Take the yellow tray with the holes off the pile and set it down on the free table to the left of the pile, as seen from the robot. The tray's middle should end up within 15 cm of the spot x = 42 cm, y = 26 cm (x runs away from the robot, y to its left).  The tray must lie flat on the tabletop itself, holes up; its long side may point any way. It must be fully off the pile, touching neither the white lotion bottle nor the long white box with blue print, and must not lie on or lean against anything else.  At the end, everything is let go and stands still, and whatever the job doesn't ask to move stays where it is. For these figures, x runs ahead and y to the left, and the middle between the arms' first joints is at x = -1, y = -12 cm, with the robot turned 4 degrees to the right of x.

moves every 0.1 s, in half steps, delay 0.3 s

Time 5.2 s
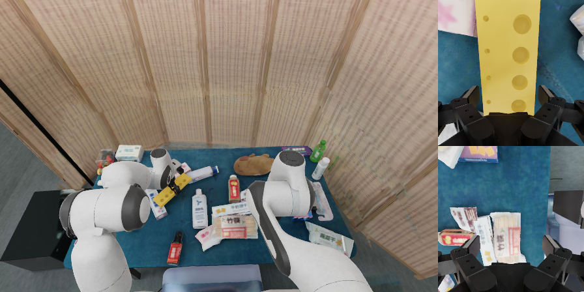C549 R549705346500600503502503400085e551623225 L430770402500600500576500435075e424633311

L500500500500500500460
L500478498500500500460
L498456496
L492428477
L486418458
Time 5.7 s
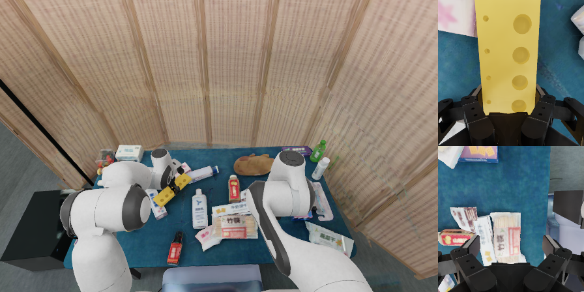C549 R549705346500600503502503400085e551623225 L430770402499600500576501435063e424632310

L490452465
L495486485
L504510502
L504506504
L500494502
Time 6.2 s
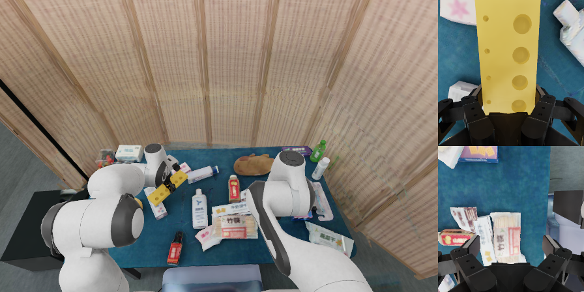C549 R549705346500600503502503400085e551623225 L427755396499600500576501435063e425625299

L500496500
hold
hold
L491498473500504498490
L479496446500510498490
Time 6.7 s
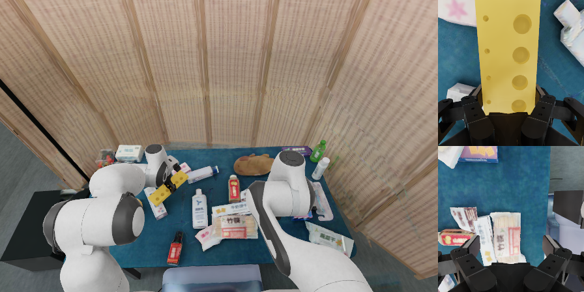C549 R549705346500600503502503400085e551623225 L428756397499600500576501435063e424625300

L469496426500512498490
L471496429502510500490
L477498433502510500490
L486498458502508498490
L482498456500508498490
L477498449500510500490
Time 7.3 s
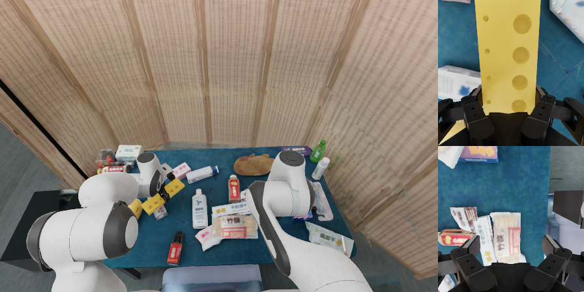C549 R549705346500600503502503400085e551623225 L422756383499600500570500429063e424621291

L471500427500510500490
L481496452502508500490
L482498458500508498490
L481500452500510498490
L471500429500510500490
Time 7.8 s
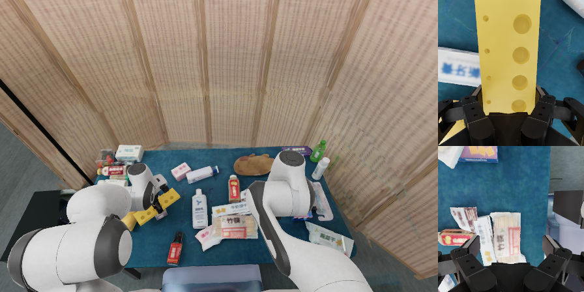C549 R549705346500600503502503400085e551623225 L416756368500600500564500423063e424617280

L479496450502506500490
L484504458502508500490
L481512454500510500490
L471516431500510500490
L481506454502508500490
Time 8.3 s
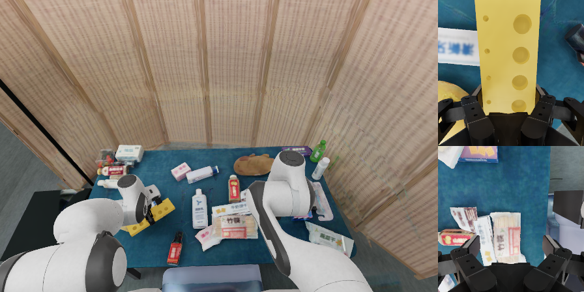C549 R549705346500600503502503400085e551623225 L412756357500600500558500419063e425615270

L485520466502508500490
L485540466500508500490
L479556450500508500490
L483534470502506500490
L491530487
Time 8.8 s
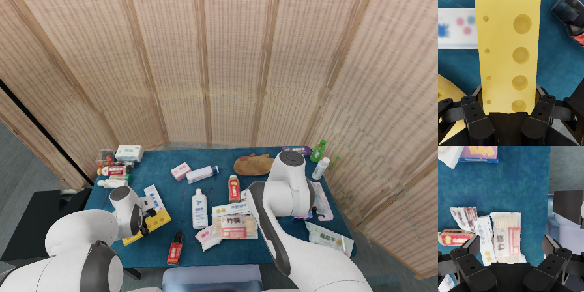C549 R549705346500600503502503400085e551623225 L407760345500600499552499415063e424615266

L496534496
L497546492
L497536494
L498524498
L498520500
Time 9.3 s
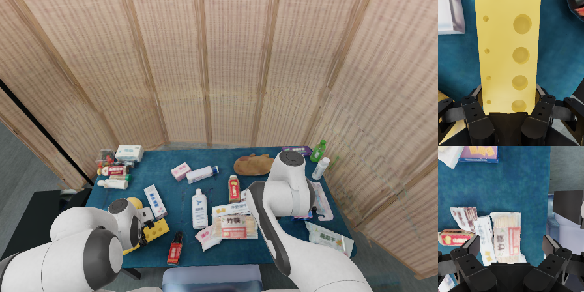C549 R549705346500600503502503400085e551623225 L404771338500600499549499413063e422616274

L500518500
L500516502
L500512502
L500514502
L500514502
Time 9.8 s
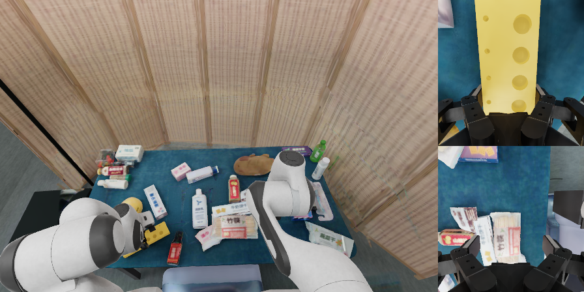C549 R549705346500600503502503400085e551623225 L404777337500600500549499413063e419618283

L500510502
L500506502
hold
hold
hold
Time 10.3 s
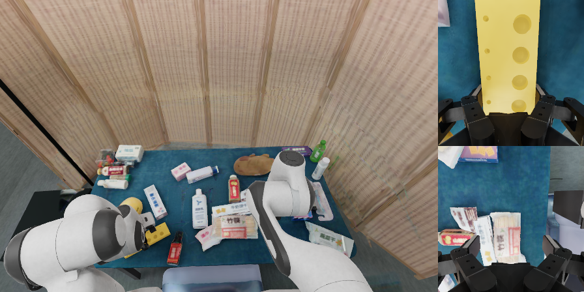C549 R549705346500600503502503400085e551623225 L404779337500600500549500413063e419620287

L500504500500500500522
L500504500500500500522
L500492500500500500522
L500476502500500500514
L500436500
L500408496
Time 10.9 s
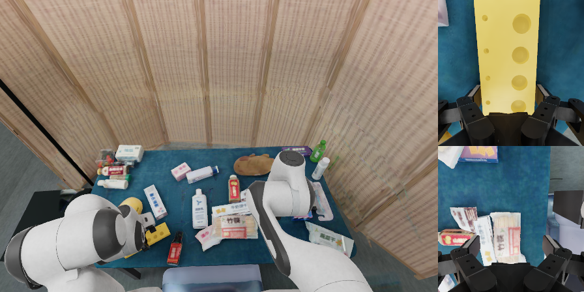C549 R549705346500600503502503400085e551623225 L404780337500600500549500413076e419619285

L501388494
L501386494
L500434496
L500480496
L500512498
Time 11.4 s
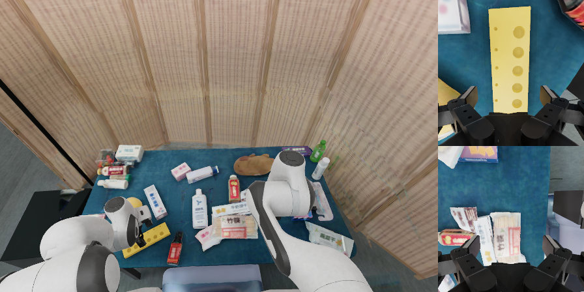C549 R549705346500600503502503400085e551623225 L404761338500600500549500413085e424615263

L500506500
L500496500
L500498498
hold
hold
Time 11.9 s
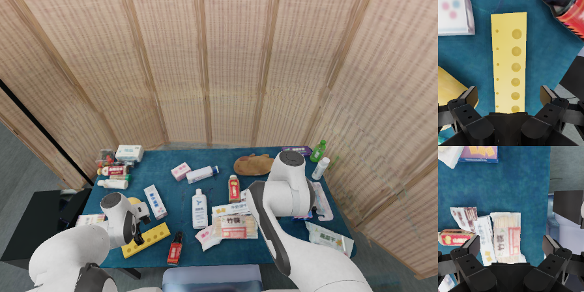C549 R549705346500600503502503400085e551623225 L404755338500600500549500413085e426615254

hold
hold
hold
hold
hold
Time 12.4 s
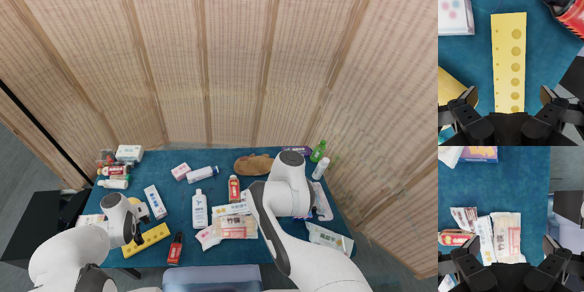C549 R549705346500600503502503400085e551623225 L404755337500600500549500413085e426615254

hold
hold
hold
hold
hold
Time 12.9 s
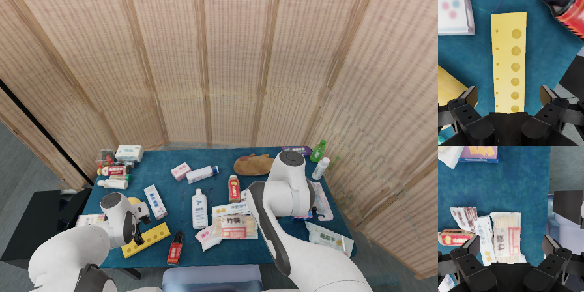C549 R549705346500600503502503400085e551623225 L404755337500600500549500413085e426615254

hold
hold
hold
hold
hold
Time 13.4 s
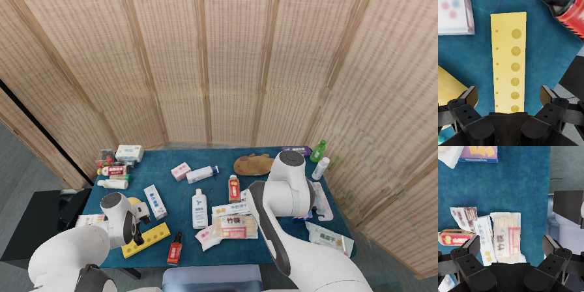C549 R549705346500600503502503400085e551623225 L404755337500600500549500413085e426615254

done
